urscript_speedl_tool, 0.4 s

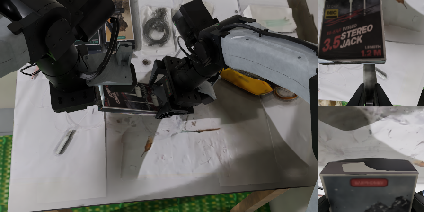R 31 657 297, -55 82 -15, 23 -2 -97, 70. L -104 549 248, 10 99 3, 21 1 -98, 11. Camera 713, 5 92 39, 100 -5 0

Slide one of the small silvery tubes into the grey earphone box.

speedl(in_tool([0.001, -0.001, 0.000, 0.00, 0.00, 0.00]), a=5) # right
rq_move(84) # right
speedl(in_tool([0.021, -0.001, 0.020, 0.00, 0.00, 0.00]), a=5) # left
rq_move(233) # left
